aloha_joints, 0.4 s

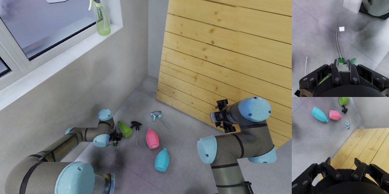R joints -71 -53 -111 -78 80 89, 374 -366 433, 50 -1 -87, 82 32 47, 88. L joints -81 -79 -144 -50 89 -5, 313 219 53, -5 -1 -100, -26 97 0, 41. Camera -114 -92 1083, 64 12 -76, 18 -98 0
[-1.407, -1.382, -2.510, -0.874, 1.558, -0.088, 0.46, -1.237, -0.929, -1.944, -1.355, 1.397, 1.550, 1.00]

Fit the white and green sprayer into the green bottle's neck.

[-1.406, -1.464, -2.549, -0.754, 1.558, -0.088, 0.47, -1.237, -0.929, -1.944, -1.355, 1.397, 1.550, 1.00]
